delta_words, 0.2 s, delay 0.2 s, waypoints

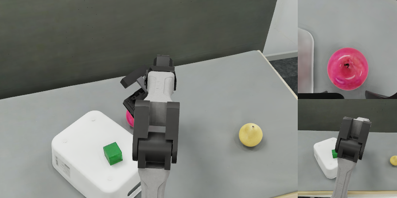R 3 913 756, -35 89 31, 70 2 72, 73. Camera 961, 0 73 69, 100 0 0

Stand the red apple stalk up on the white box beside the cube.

R right 1 up 1 away 4 tipaway 1 tipright 1 close 1
